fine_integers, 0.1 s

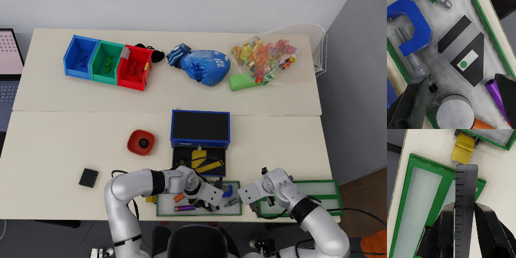R 232 -204 107, 2 0 -100, 91 41 2, 16. L 213 -24 62, -16 -37 -92, -90 43 -2, 55. Camera 63 20 1018, 37 0 -93, 3 -100 2
23199,-20377,10700,16941,26289,197,1568,21310,-2429,6158,14777,-23589,3303,5531

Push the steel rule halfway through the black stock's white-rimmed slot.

23199,-20377,10700,16941,26289,197,0,20735,-3216,5742,14740,-23285,3404,5556
